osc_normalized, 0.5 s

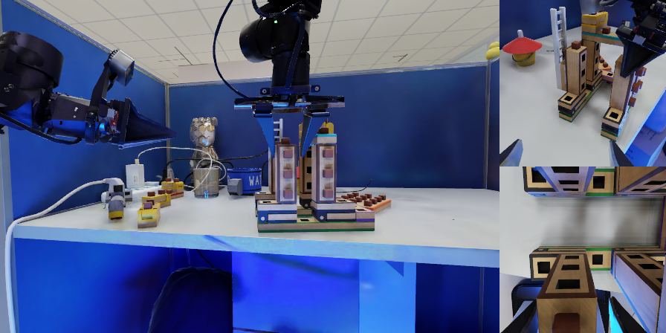R 327 -84 134, 24 -1 -97, 2 -100 1, 45. L 318 117 161, 48 -86 -15, -87 -49 2, 56. Camera -54 -23 124, 100 1 -4, 1 -100 -1

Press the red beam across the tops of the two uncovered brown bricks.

[-0.054, -0.060, 0.311, 0.034, -0.017, 0.012, -0.03, 0.411, 0.132, 0.029, 0.084, 0.211, 0.250, -0.29]
